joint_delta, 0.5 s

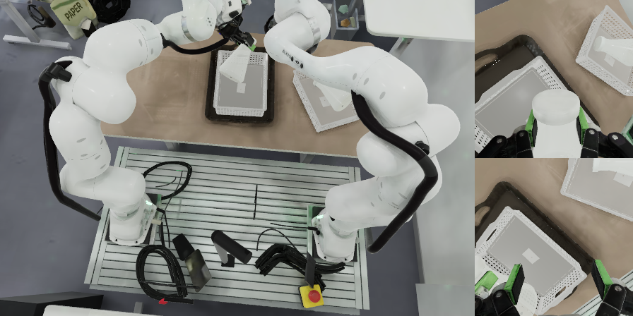R joints 2 -1 31 -107 -9 114 80, 523 -128 249, 19 -7 -98, -67 -74 -7, 81. L joints -5 15 -25 -103 -30 136 24, 590 2 203, 12 -57 -81, -56 -71 42, 47. Camera -240 -9 1137, 37 1 -93, 8 -100 2

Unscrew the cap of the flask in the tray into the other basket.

R534599509641470408699501 L593490421423201559922459
